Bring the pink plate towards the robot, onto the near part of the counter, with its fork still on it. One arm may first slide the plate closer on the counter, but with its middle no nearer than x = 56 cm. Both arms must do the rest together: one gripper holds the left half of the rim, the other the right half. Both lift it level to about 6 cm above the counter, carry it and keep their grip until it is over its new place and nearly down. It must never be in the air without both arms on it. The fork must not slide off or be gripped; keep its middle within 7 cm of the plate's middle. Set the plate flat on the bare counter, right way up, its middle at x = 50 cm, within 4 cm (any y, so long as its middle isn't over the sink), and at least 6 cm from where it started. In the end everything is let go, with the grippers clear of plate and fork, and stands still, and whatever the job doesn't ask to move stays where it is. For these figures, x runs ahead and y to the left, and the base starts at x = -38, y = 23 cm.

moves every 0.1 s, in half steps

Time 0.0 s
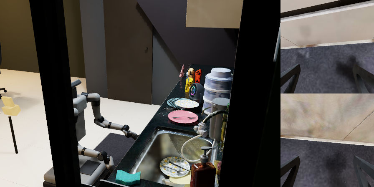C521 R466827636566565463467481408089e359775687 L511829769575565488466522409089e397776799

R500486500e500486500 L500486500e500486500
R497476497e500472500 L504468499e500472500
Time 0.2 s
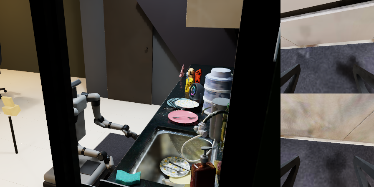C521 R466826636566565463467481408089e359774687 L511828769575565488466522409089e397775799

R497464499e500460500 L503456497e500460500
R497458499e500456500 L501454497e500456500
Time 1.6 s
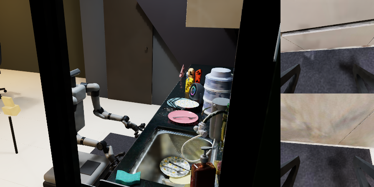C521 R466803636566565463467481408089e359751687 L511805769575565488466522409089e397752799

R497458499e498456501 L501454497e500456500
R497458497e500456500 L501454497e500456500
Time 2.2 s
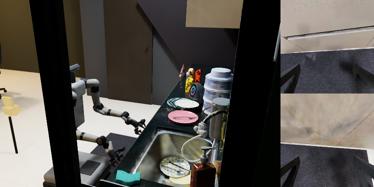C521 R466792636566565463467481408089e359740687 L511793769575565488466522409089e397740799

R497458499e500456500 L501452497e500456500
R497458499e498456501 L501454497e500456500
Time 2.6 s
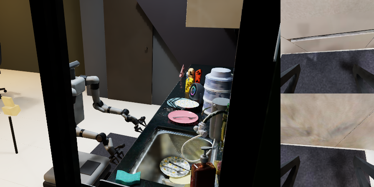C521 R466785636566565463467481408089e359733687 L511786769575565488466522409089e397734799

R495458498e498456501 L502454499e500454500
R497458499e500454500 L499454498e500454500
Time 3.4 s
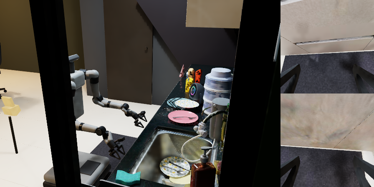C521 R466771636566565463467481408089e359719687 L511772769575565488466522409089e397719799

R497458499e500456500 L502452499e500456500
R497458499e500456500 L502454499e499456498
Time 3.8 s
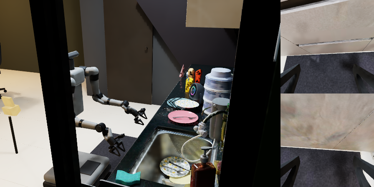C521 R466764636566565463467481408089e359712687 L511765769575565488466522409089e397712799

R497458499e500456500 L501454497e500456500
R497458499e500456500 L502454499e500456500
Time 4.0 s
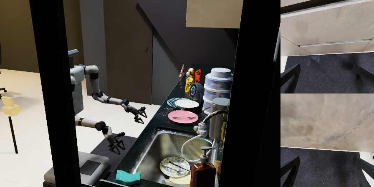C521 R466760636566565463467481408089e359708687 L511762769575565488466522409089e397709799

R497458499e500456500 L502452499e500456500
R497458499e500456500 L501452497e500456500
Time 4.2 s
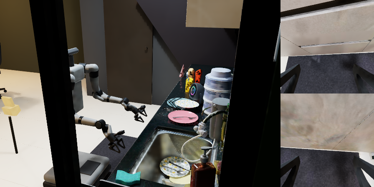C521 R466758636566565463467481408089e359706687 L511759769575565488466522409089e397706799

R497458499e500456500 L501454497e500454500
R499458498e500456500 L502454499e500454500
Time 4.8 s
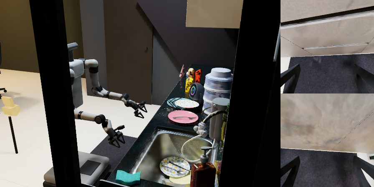C521 R466746636566565463467481408089e359694687 L511748769575565488466522409089e397695799

R499458498e500456500 L501452497e500456500
R499458498e500456500 L501452497e500456500
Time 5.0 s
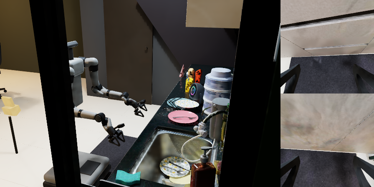C521 R466743636566565463467481408089e359691687 L511744769575565488466522409089e397691799

R498456501e500456500 L502454499e500456500
R498456501e500456500 L502454499e500454500
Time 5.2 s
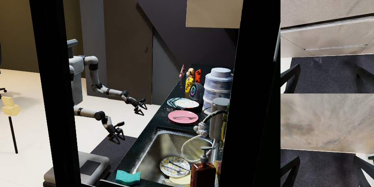C521 R466739636566565463467481408089e359687687 L511741769575565488466522409089e397688799

R499458498e500454500 L502452499e500454500
R499456498e500456500 L502452499e500456500
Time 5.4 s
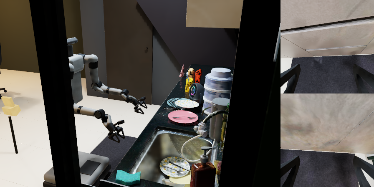C521 R466736636566565463467481408089e359684687 L511737769575565488466522409089e397684799

R500456500e500456500 L501452497e499456498
R498458501e500456500 L501452497e499456498
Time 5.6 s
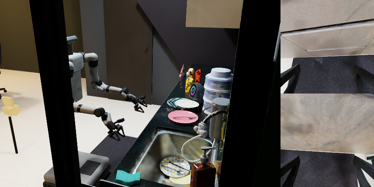C521 R466732636566565463467481408089e359680687 L511734769575565488466522409089e397681799

R498458501e500456500 L502454499e500456500
R500468500e500468500 L500468500e500468500
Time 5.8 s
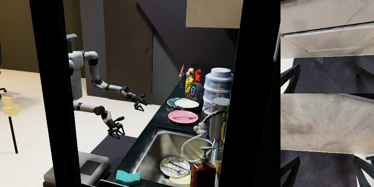C521 R466729636566565463467481408089e359677687 L511731769575565488466522409089e397678799

R499484498e500482500 L501480497e500482500
R497494499e500492500 L501492497e500492500
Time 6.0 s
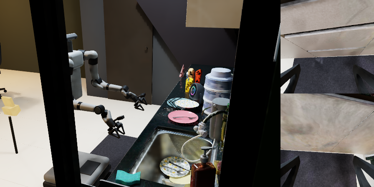C521 R466728636566565463467481408089e359676687 L511730769575565488466522409089e397677799

Re500494500 L502494499e500494500
Re500494500 L502494499e500494500
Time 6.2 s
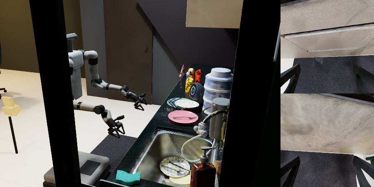C521 R466727636566565463467481408089e359676687 L511729769575565488466522409089e397677799

Re500494500 L500494500e499494498
L500496500
L502494499
L500496500
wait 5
R502492506496494499460 L497492497504504499460
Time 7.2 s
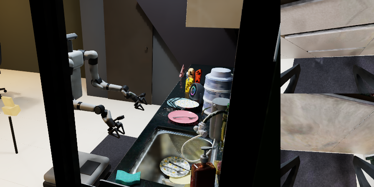C521 R466727636566565463468480408082e359676686 L512729769575565488466522409082e397677799

R505488513493486498460 L494488494506510498460
R504482524487476498460 L487482492509518497460
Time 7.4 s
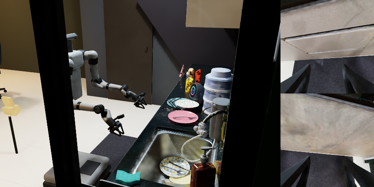C521 R467725637569563465473477406046e357676685 L511727767576564486462524411046e397676801

R504480530483468500474 L481482494515524495474
R503478533481466500490 L477482495517528494490
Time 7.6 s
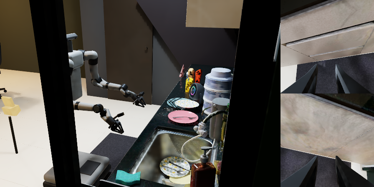C521 R468724640572561468481473406030e354675683 L510725766576563483457528414030e397676804

R503476531480464499500 L476480494517528494500
R506476534480464499500 L479478495517526494500
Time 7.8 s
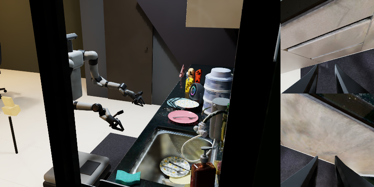C521 R469721644576559473492467406027e351674679 L508723766575563479450534421028e396675809

R503478533480464499500 L480476492517528494500
R504474535480464499500 L480476492516528492500
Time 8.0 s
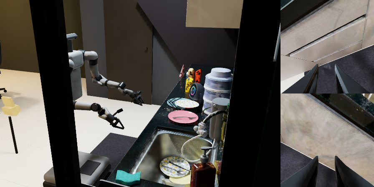C521 R469719647580557479504461408027e348672676 L506720764574562476443539428028e396673813

R505474532480464499500 L480476492516528492500
R506474534480464499500 L478478491517528494500
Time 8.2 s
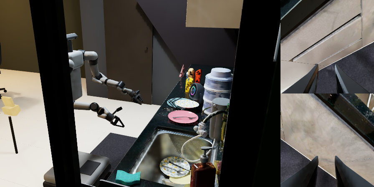C521 R469717651582555486515455412027e346670673 L504717763574561472438545435028e396671818

R506472534478464499500 L480476490517528494500
R511466530478464497500 L481472490516528492500
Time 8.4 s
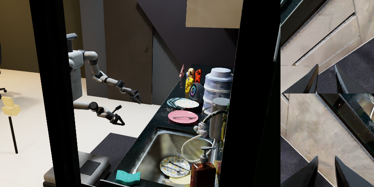C521 R469715655584554492526449418027e345668670 L502716762572562469433549444028e396668822

R511468532480462497500 L481472490516530492500
R508470533480462497500 L483470489516530492500
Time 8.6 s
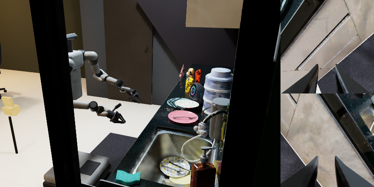C521 R471711659585552502537442428027e344664666 L499713761570562464428555456028e397664827

R508470533480464499500 L486468490516528492500
R508470533480464499500 L485466486514528491500
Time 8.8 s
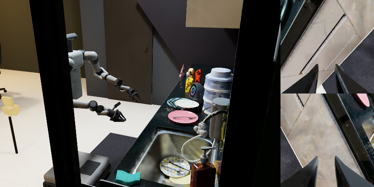C521 R471709663585552509546437437027e345661664 L497710760568562461426559466028e398661830

R510466533480464497500 L485468488516528490500
R509468531478464497500 L483470489516528492500
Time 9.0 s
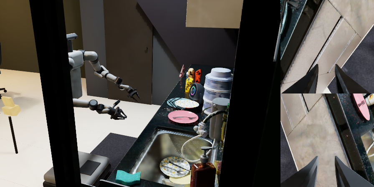C521 R472706666584552514550433445027e345659662 L496708759566562458426562474028e399658833

R508472533478464499500 L483468489516530492500
R508470533480464499500 L483466489516530492500
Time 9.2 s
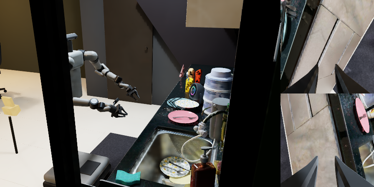C521 R473702671582552524557428460027e347656659 L494705757563563454425565487028e400653836

R506474530480464499500 L483470489516528492500
R506476530478464499500 L483470487516528492500
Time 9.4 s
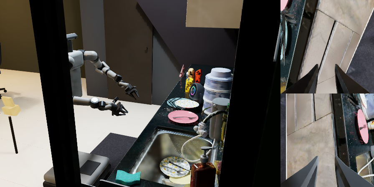C521 R474700674579553530561426473027e349654658 L492702756560564452426567498028e402649838

R507474531478464497500 L483470487516528492500
R507472531480464497500 L483468489516528492500
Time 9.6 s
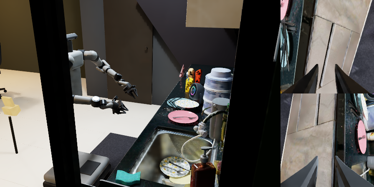C521 R474698677576555535562424483027e350652657 L491700755557565450428569506028e402646840

R506472530480466499500 L481468490516530492500
R508472533480464499500 L481470490516530492500
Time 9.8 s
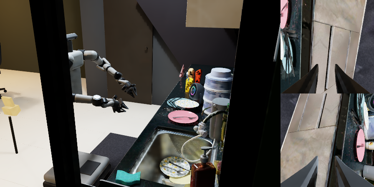C521 R474695681571558541563423500027e353649656 L488696753553566447431570519028e404641841

R511470536480464497500 L484470491516528492500
R511470536480464497500 L481470490516528492500
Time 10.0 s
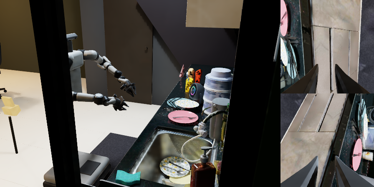C521 R475693684566560546562422513027e357647656 L486694752550568446436571530028e405637843

R510470539480464499500 L481470490516528492500
R511470536480464499500 L481470490516528492500
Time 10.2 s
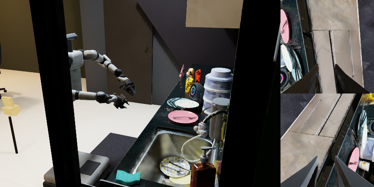C521 R475691687561562549560423523027e359645656 L485692751547569445440571537028e406635843

R512468538482464496500 L481470490516528492500
R511470536482464496500 L481470490516528492500e514452503
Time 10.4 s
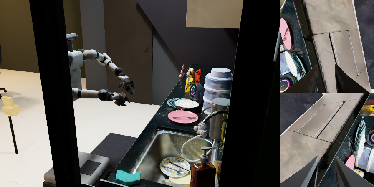C521 R476688691554566553554425538027e365643656 L482689750542571444447570548028e407630844

R509472537480466499500 L484472491516528492500e515452501
R508476529485474499500 L492474496514520493500
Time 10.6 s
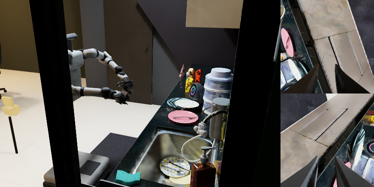C521 R476685694549569554549427548027e369641657 L480686748539573444453568556028e408627844

R509480524489480498500 L497480499511514494500
R504492511494488500500 L496492501506508498500
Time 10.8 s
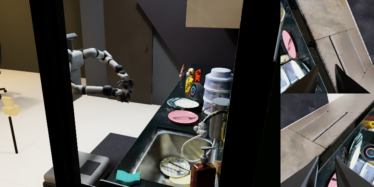C521 R477684695546570555545428553027e372639658 L480685748538574444456567560028e409625844

R501500508 L499496503
R499502504 L501496504
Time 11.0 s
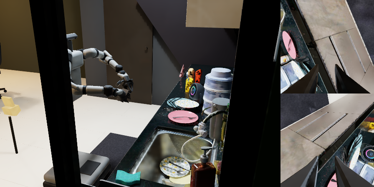C521 R477684696546570555545429554027e372639658 L480685748538574444457567560028e409625844

R498500505 L501496502
R498500505
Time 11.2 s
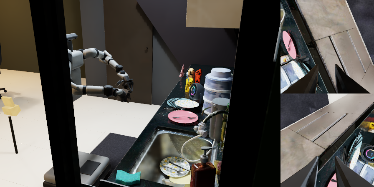C521 R477684696545570555545429554027e372639658 L480685748538574444457567560028e409625844

R499502504
hold
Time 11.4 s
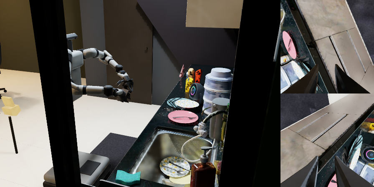C521 R477684696545570555545429554027e372639658 L480685748538574445457567560028e409625844

hold
hold
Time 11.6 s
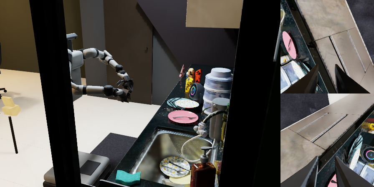C521 R477684696545570555545429554027e373639658 L480685748538574445457567561028e409625844

hold
B505499500
B510498500
B514497500
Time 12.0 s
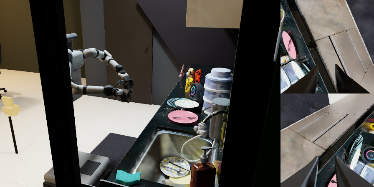C521 R478684696545571555545429554027e373639658 L481685748538574445457567561028e410625843

B518496500
B519496500
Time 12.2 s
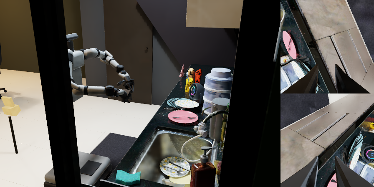C521 R479684695545571555545429554027e375639657 L482685747538574445457567561028e411625843

R499496498 B519496500
B519496500
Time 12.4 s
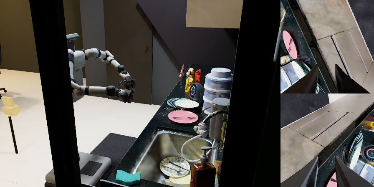C521 R482684693545571555545429555027e378639656 L485685745538574445457567561028e414625841

B519496500
B519496500
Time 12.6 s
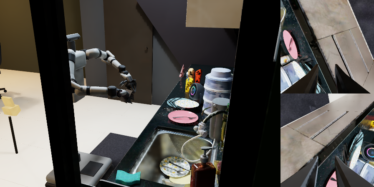C521 R484684692545571555545429555027e380639654 L487685744538574445457567561028e416625840

B519496500
B519496500
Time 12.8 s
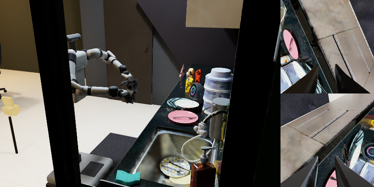C521 R486684691545571555545429555027e382639653 L489685743538574445457567561028e418625839

B519496500
R500496500 B519496500
